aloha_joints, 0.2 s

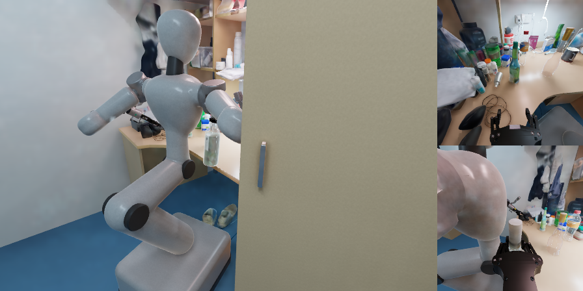R joints -78 46 49 -135 60 -14 78, 121 -145 461, 3 100 -2, 100 -3 -7, 32. L joints 53 26 -56 -119 -24 24 -60, 261 412 313, 73 -36 -58, -44 -90 -1, 69. Camera -796 -711 769, 79 47 -39, 51 -86 0
[0.924, 0.448, -0.979, -2.083, -0.425, 0.414, -1.040, 1.00, -1.365, 0.809, 0.859, -2.358, 1.053, -0.236, 1.363, 0.46]

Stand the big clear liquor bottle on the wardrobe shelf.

[0.924, 0.448, -0.979, -2.083, -0.425, 0.414, -1.040, 1.00, -1.370, 0.805, 0.855, -2.356, 1.053, -0.233, 1.363, 0.00]
